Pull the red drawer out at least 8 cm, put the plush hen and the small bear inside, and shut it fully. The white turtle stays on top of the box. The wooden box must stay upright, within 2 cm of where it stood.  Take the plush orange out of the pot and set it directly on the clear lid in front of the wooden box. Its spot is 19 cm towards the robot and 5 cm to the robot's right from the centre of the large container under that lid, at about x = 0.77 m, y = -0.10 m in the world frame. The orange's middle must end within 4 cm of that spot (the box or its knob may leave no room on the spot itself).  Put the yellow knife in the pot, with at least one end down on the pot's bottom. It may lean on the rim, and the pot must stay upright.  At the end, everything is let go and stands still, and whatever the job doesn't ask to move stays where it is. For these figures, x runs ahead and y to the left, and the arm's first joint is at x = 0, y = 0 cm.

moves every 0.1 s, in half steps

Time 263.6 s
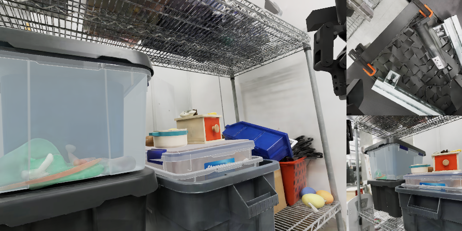C493 R570493304498600503597503474085

R500498506503498500465
R500496511504496501465
R500486537513490502465
R498478561521484504490
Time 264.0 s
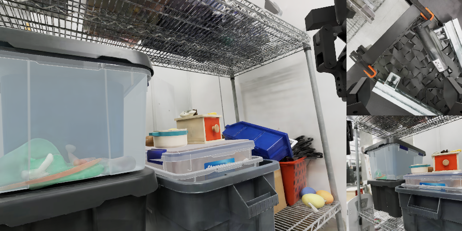C493 R569493306498600505597503476065

R498462600535472507478
R496450633545462509492
R496438661555454513500
R495430681561450513500
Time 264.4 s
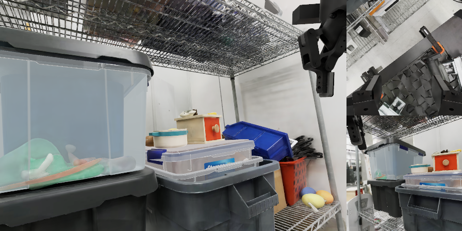C493 R569487320492597521599510491050

R495426692565446515500
R497422697568446515500
R495422698569444513500
R495420698569444513500
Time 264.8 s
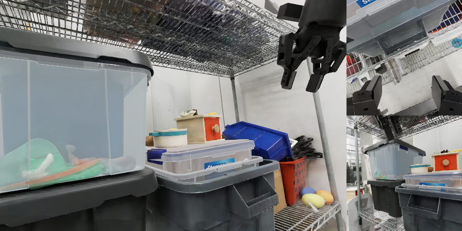C493 R568478343478587544597516517050

R495420698571444512500
R495420698569444513500
R497422694569444513500
R497424691569446513500
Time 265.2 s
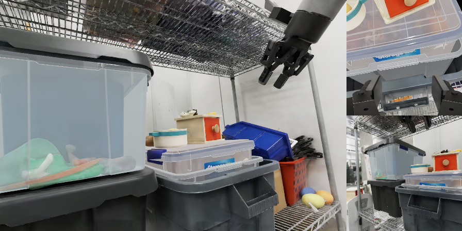C493 R567469367461570560589512543050

R497432668561452513500
R499440647552458510500
R500454615541466507500
R501466589531474506500
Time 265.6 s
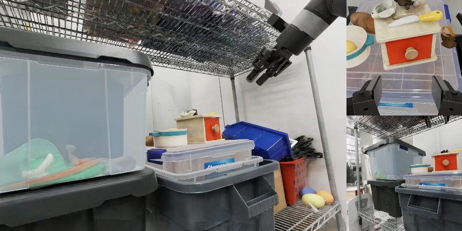C493 R566461385447554566579504561050

R501478564523482503500
R501486544516488504500
R501492527510492502500
R501496516506496503500
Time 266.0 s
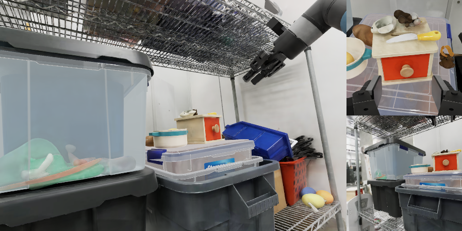C493 R566458391442548566576501565050

R501500510
R501502504
R503502503
R501504501
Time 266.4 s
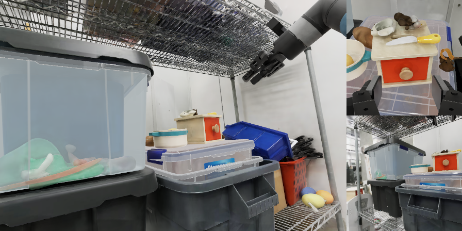C493 R566458392441547566575500566050

R501504501
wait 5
R496508504
R491514508499498499500
R479536524497496497500
R467556538497494497500
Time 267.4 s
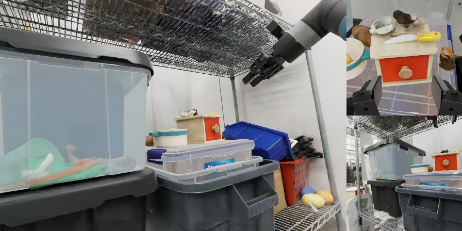C493 R566460394441547566575501566050

R450584558497492494500
R437606573497490494500
R424624586496488493500
R417636593496486493500
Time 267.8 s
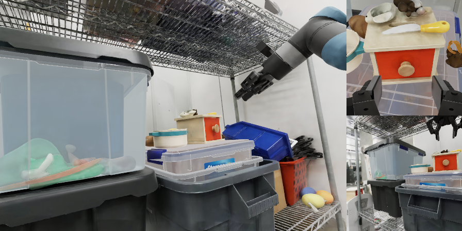C493 R559472402440550563572501569050

R419630591496486493500
R421622586496488493500
R429602576497490494500
R434584567497494497500
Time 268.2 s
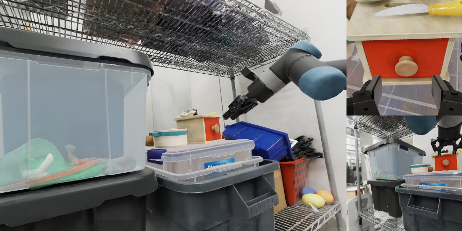C493 R551488412438552558569500573050

R440564559
R444550552
R454536539
R463526531
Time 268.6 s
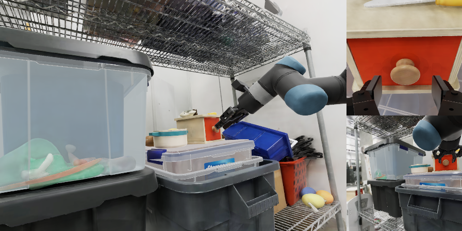C493 R545495418438553557568501573050

R474514520
R481506513
R489502508
R493498504
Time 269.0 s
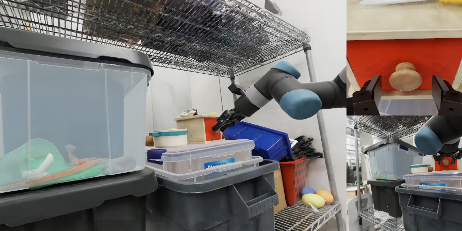C493 R543496420437553557568501573050

R494498503
R494496503
R496496501
R496498501
hold
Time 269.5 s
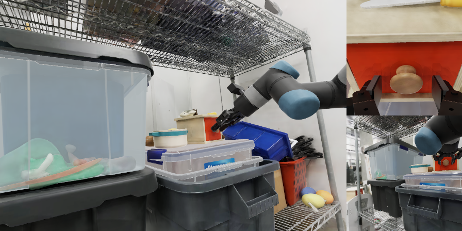C493 R542496420437553557568501573050

hold
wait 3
R501500499500500500460
R501500499500500500460
R501500499500500500460
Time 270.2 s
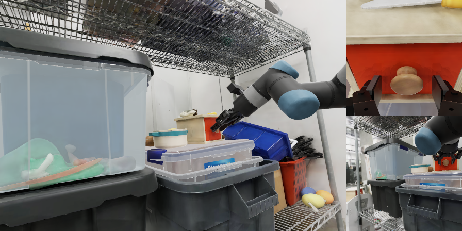C493 R542496420437553557568500573043

hold
R501500499500500500463
R501500499500500500470
R501500499500500500470
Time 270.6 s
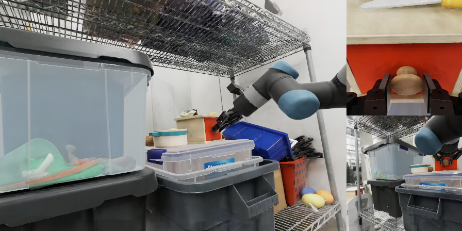C493 R542496420437553557568500573030

R501500499500500500470
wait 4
R510500490
R521500482
R541502462
R560502447
R574502433
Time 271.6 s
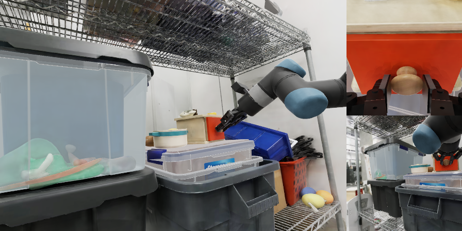C493 R546496417437553557568500574030

R583502424
R581502426
R577502430
R563502444
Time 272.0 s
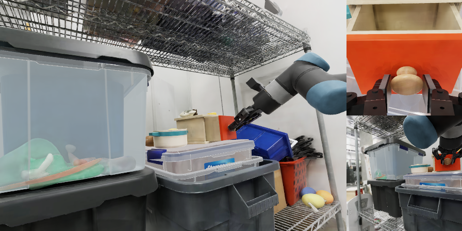C493 R555496408437553557568500574030

R547500457
R531500472
R520500483
R510500490
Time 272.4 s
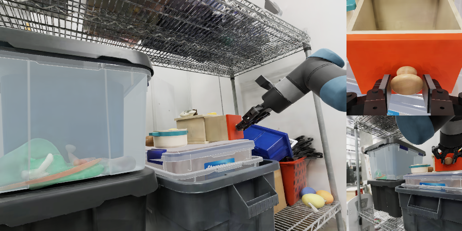C493 R559496404437553557568500574030

R506500494
R503500497
hold
hold
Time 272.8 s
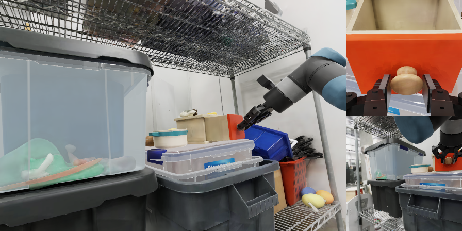C493 R560496404437553557568500574030

hold
hold
R499500501500500500515
R499500501500500500515
R499500501500500500515
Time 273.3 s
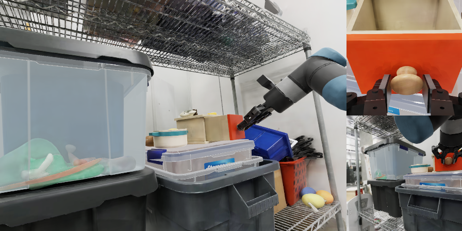C493 R560496404437553557568500573032

R499500501500500500515
R499500501500500500512
hold
hold
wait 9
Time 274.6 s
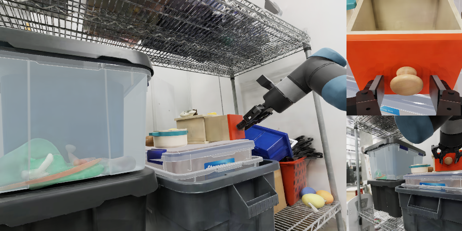C493 R560496404438553557568500573045

R506486494500500500525
R510474490500498500525
R510442485499504499525
R510410482497510497525
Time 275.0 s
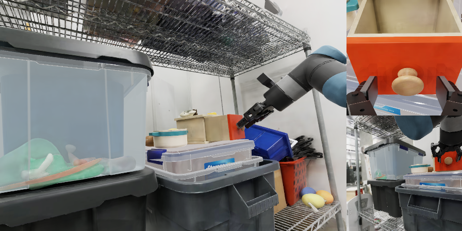C493 R560494403438553557568501573064

R489374494494532494512
R467348507492550491500
R440350528487570493500
R422358543486584494500
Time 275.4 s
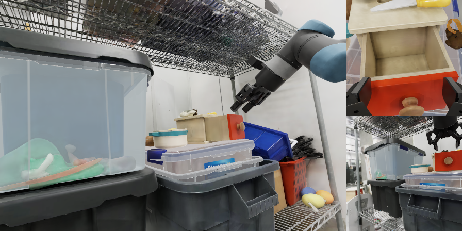C493 R557479404450558565580501561070

R406378558486594497500
R393394568487600501500
R385412577487604504500
R380424581487604504500
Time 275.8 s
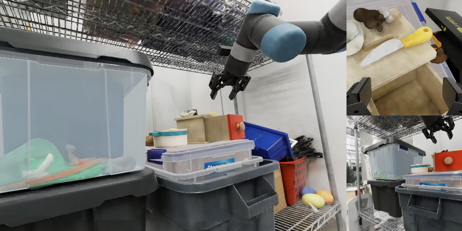C493 R545467413479563575597503524070

R375448592484602504500
R373470602482600501500
R379498605479588501500
R390522605477578500500
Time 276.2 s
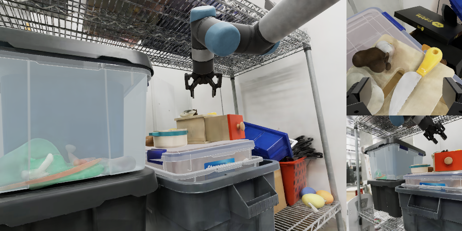C493 R532462423506568573599505487070

R409532590480562500500
R427536574483550500500
R449532553487536498500
R464526538490526498500
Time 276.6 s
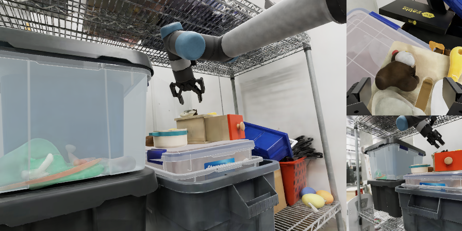C493 R521465434523574564593503463070

R479518521493516499500
R487512513496508499500
R494508506
R497506503
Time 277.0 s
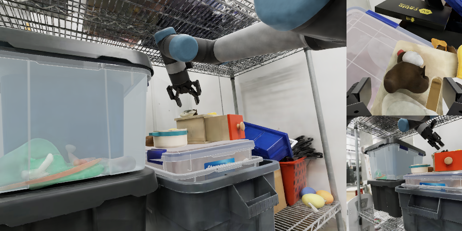C493 R519467437527575560590502457070

R499504501
hold
hold
hold
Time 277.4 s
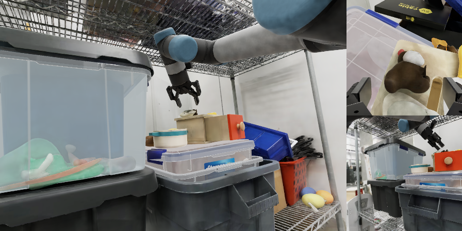C493 R518467437527575560590501457070

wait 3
R506508506
R508514511
R513526521
R518536530
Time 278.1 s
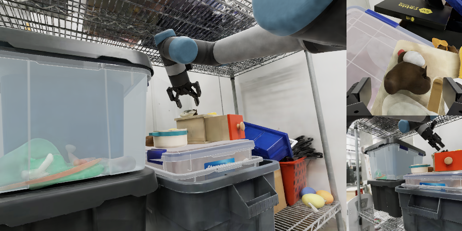C493 R519468438528575560590501457070

R519542534
R521544536
R518540530
R517534526
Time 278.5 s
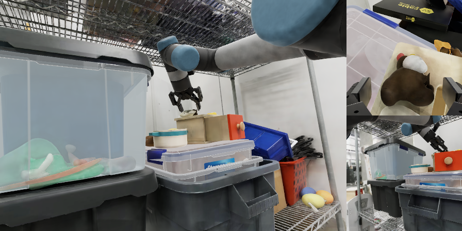C493 R520473441527575560590501457070

R513524519
R510518513
R507512510
R506508506
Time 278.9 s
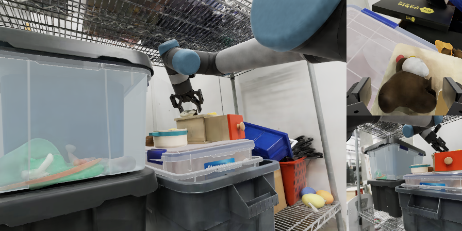C493 R521475443528575560590501457070

R504506504
R506502503
R506502503
R504502501
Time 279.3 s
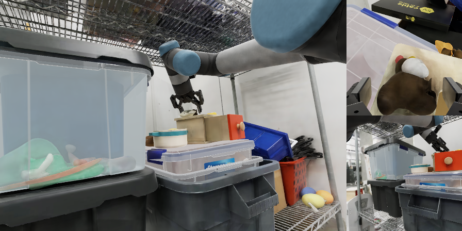C493 R522476444528575560590501457070

hold
hold
hold
R499496499
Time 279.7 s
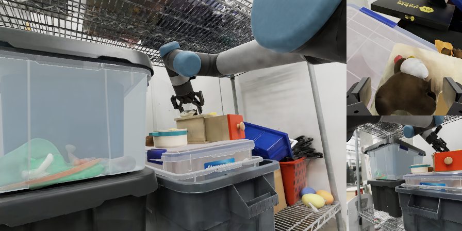C493 R522477444528575560590501457070

R499494499
R499494499
R499494499
R499494499
R499494499
R499496499
hold
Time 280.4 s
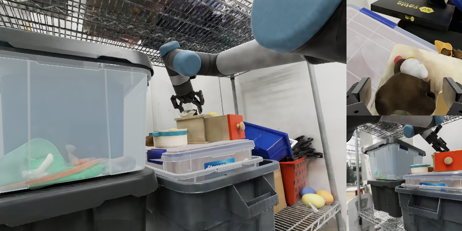C493 R522476444528575560590501457070

hold
hold
R500498500500500500460
R500498500500500500460
R500498500500500500460
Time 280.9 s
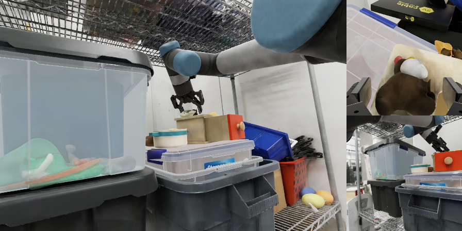C493 R522476444528575560590501457063

hold
R500500500500500500460
R500502500500500500460
R500502500500500500460
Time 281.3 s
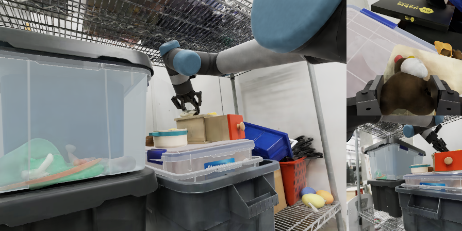C493 R522475444528575560590501457044

R500502500500500500460
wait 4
R500488503501496499490
R501476504504492499490
R504462507509488497490
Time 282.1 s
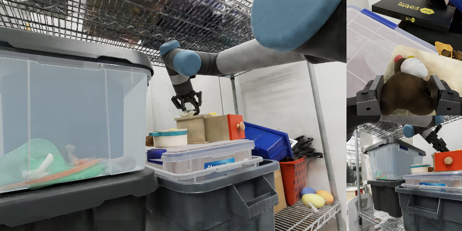C493 R522475444527575561591501458044

R506448509510484496490
R507450510510486496490
R508456509510488496490
R507470507506492497490
